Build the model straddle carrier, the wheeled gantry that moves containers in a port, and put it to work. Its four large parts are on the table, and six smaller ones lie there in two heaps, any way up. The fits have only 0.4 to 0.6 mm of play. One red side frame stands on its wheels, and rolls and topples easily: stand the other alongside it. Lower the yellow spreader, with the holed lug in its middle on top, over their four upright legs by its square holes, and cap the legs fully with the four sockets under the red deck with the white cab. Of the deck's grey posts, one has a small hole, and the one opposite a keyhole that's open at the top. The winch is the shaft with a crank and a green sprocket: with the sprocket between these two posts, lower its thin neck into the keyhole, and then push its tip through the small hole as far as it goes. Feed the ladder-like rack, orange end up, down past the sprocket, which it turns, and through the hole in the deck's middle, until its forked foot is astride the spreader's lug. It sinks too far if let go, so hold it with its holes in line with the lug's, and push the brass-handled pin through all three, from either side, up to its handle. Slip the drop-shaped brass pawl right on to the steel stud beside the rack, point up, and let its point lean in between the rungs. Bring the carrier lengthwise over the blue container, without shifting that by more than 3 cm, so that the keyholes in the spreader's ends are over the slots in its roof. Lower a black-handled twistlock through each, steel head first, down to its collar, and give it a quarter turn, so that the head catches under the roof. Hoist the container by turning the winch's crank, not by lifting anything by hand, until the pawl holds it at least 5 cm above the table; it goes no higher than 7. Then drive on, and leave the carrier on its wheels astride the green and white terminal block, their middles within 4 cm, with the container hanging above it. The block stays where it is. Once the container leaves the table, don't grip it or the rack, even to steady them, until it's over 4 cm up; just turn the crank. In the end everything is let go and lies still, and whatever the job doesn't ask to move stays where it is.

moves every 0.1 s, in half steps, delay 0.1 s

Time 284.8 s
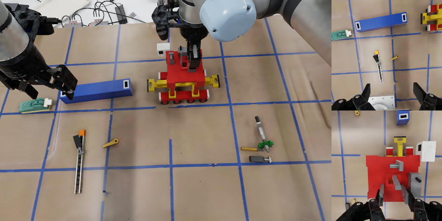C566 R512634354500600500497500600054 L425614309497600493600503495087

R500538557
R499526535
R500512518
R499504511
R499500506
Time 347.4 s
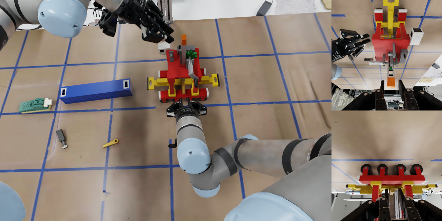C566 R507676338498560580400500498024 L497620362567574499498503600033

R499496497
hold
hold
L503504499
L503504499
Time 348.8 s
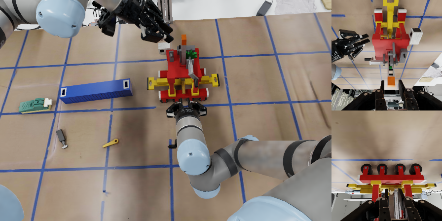C566 R507675337498560580400500498024 L496621361567574499498503600033

R544436406478500499500 L415562427503482499500
R578414391468500498500 L391582407503480499500
R611400382459500498500 L377596391503478499500
R641392388453500500500 L368606382504478497500
R662390395449500500500 L364612376504478497500
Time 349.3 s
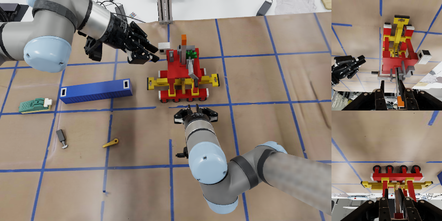C566 R518663323499571570400501498024 L482632349567574506488502599033

R679394407447500499500 L363616373504480497500
R689396419445500499500 L363620373504480497500
R696398435445500500500 L363622373504480497500
R701398449445500500500 L365624374504480497500
R705400464443500500500 L366626375504480497500
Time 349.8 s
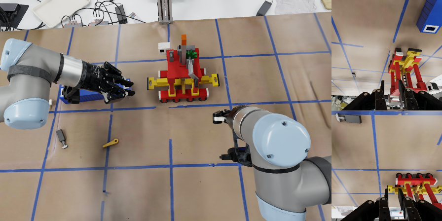C566 R546647312500588548400501497024 L461651330567573515477501597033

R708402476442500501500 L369628374504480495500
R708408499440500501500 L372632378504478495500
R709412517440502501500 L376636379504478495500
R687428544442502501500 L390634391504478495500
R665444567445500500500 L405632402503480495500
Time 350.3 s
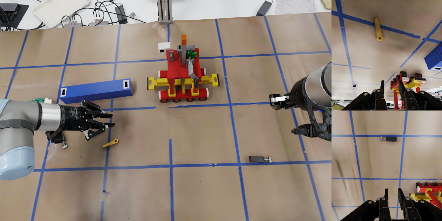C566 R577634312500598519400501498024 L441671312567571523467501594033

R622464575458500500500 L435612427503484495500
R583482577469500501500 L460598448502488496500
R551494557482500500500 L480566468502492496500
R528500540491500500500 L491542482
R514502522 L495522491
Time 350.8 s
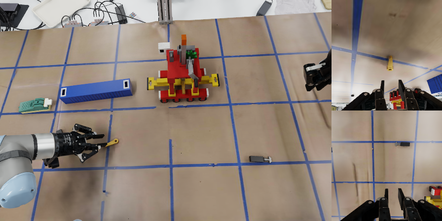C566 R592629322500600501400500498024 L433686303566569528460501592033

R506502510 L497510496
R505502504 L498504499
R502502501
R502500501
hold
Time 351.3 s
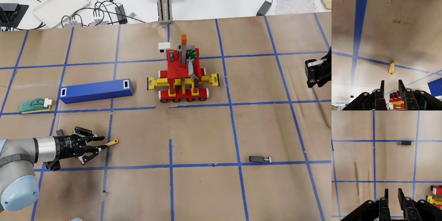C566 R592629323500600500400500498024 L433687302566569529460500592033

hold
L512512508
L524524514501502503500
L534534518
L540540519
L540540519
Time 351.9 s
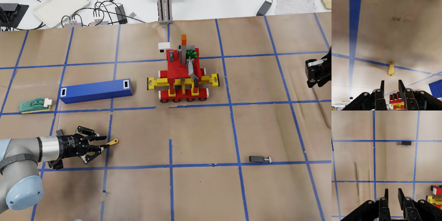C566 R593629323500600500400500498024 L435690304566569529460500592033

L536536517
L533532515
L531530514
L524522511
L516516508
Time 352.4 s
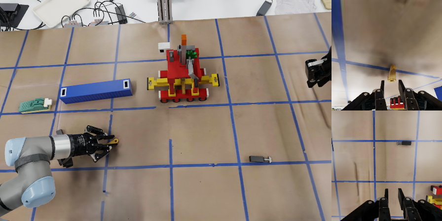C566 R593629323500600500400500498024 L440695306566570529460499592033

L509508504
L505504503
L501502503500500500467
L501502503500500500467
L501500503500500500467
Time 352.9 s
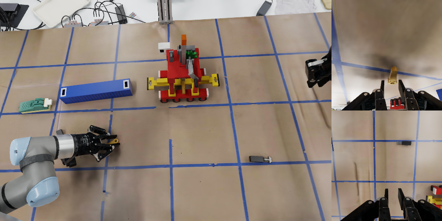C566 R593629323500600500400500498024 L442697306566570529460499592033

hold
L500500500500500500475
L500500500500500500481
L500500500500500500481
L500500500500500500481
L500486500
L502474501501502503490
L507456503510508516490
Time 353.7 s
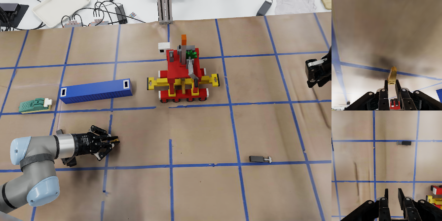C566 R593629323500600500400500498024 L442696307566570529461500592019

L512444508517516530490
L525430516527528550490
L537418524536540565490
L551408533539550576490
L562400542541558581490
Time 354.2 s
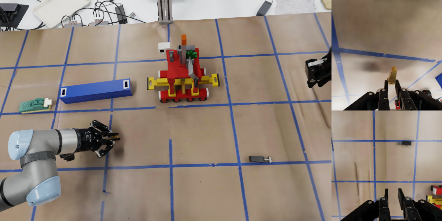C566 R593629323500600500400500498024 L445687309553579529475482595019

L574394550540566583490
L583390554537570581490
L592388559535576581490
L597388561532580577490
L602388566530584576490
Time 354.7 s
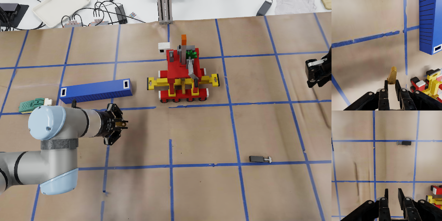C566 R593629323500600500400500498024 L457672317527591532522462590019

L605390567529586574490
L606396570529588574490
L607400573529588574490
L606406574529586575490
L606410576530584576490
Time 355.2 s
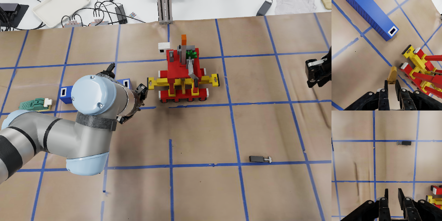C566 R593629323500600500400500498024 L472656327507592538572468562019

L602418575531580581490
L597424575531576583490
L591434574530572587490
L585442573530566591490
L576456573529560593490
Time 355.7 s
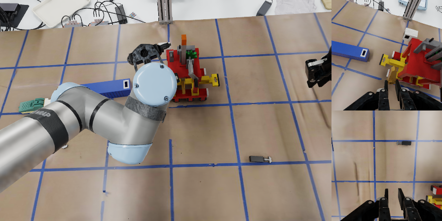C566 R593629323500600500400500498024 L486645339488583554597499524019

L568468572528554595490
L552488569523542582490
L539502567518530566490
L525508560511518543490
L513508557506510525490
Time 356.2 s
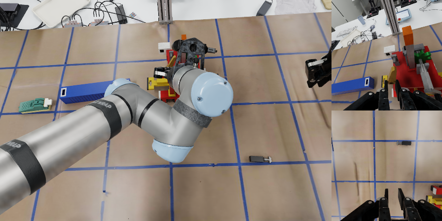C566 R593629323500600500400500498024 L495642350470567568592538504019

L506506543503506512490
L503502532501502507490
L499502522
L499500513
L498500508
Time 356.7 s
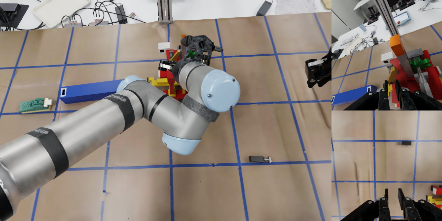C566 R593629323500600500400500498024 L496643355468564570590543502019

L498500504
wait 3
L497500501500502500490
L496500503
L497498505
L497500505
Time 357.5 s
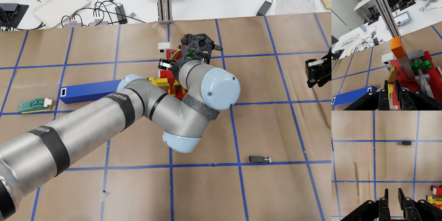C566 R593629323500600500400500498024 L495643356468564570590543502019

L499500506
L501500507
L500500509
L502500510
L503500508
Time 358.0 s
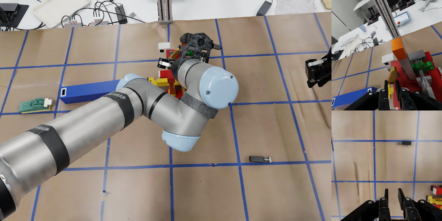C566 R593629323500600500400500498024 L495643357468564570590543501019

L501500507
L502500505
L502498505
L503498504
L501498503
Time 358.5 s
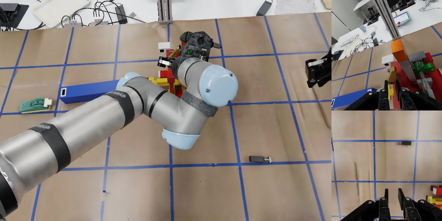C566 R593629323500600500400500498024 L495643358468564570590543501019

L501500503
L501500503
L500500504
L500500504
hold
L501500503
L501500503
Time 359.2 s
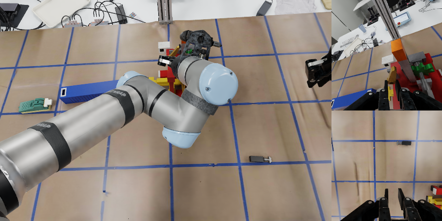C566 R593629323500600500400500498024 L495643359468564570590543501019

L501500503
L500502504
L500502504
hold
hold
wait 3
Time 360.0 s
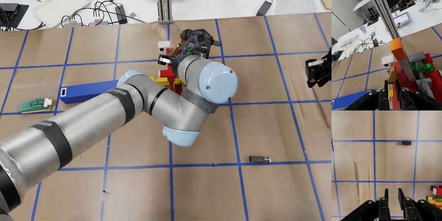C566 R593629323500600500400500498024 L495643359468564570590543501019

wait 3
L500498496
L500498491
L501500485
L500498482
L500496480
L500496480
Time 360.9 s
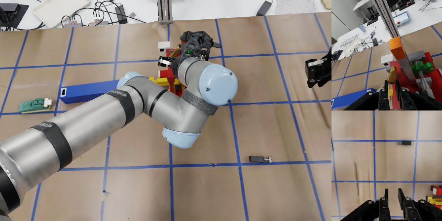C566 R593629323500600500400500498024 L495644358468564570590543501019

L501496485
L501496489
L501494494
L500494496
L499494497
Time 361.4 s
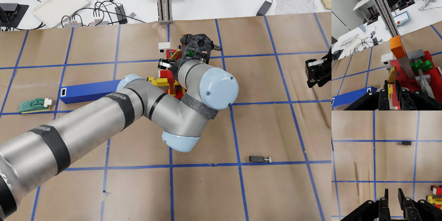C566 R593629323500600500400500498024 L495643356468564570590543501019

L501496498
hold
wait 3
L499500502500502500490
L501498503
L502498505
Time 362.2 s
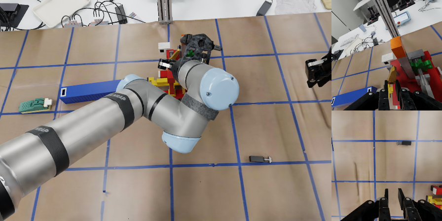C566 R593629323500600500400500498024 L496643356468564570590543501019

L501498507
L500500509
L499500511
L498502508
L497504507
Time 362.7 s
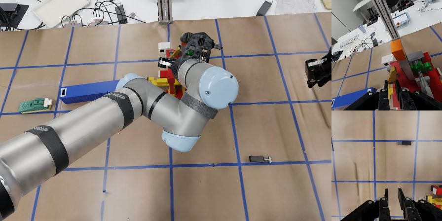C566 R593629323500600500400500498024 L496642357469564570590543501019

L499504506
L499504506
L500504504
L502504505
L500504504
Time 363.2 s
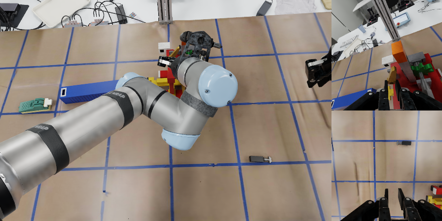C566 R593629323500600500400500498024 L496642358469564570590543501019

L500504504
L498504504
L498504504
L498504504
L500502504
L500502504
L500500504
hold
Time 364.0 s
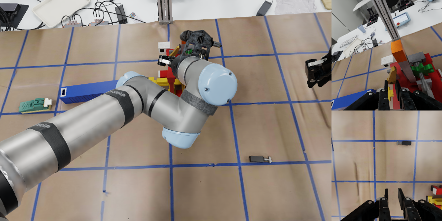C566 R593629323500600500400500498024 L495643359469564570590543501019

hold
L499500502
L498500504
hold
hold
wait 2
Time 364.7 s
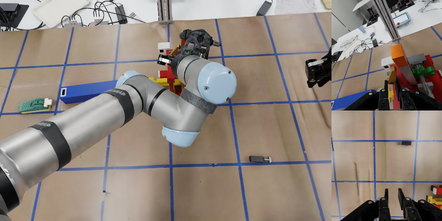C566 R593629323500600500400500498024 L495643359469564570590543501019

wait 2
L499500502
L500502504503500499490
L499502506
L500502509
L498502508
L498502508
L498502508
L498502508
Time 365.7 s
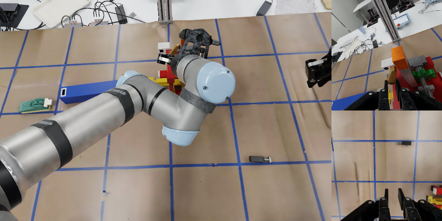C566 R593629323500600500400500498024 L495643361469563571590543501019

L499502506
L500502504
hold
hold
hold
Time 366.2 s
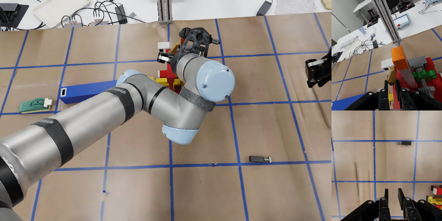C566 R593629323500600500400500498024 L495643362469563571590543501019

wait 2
L501502498499500502514
L501500498499500502509
L501500498499500502509
L501500498499500502509
L506492487500500500508
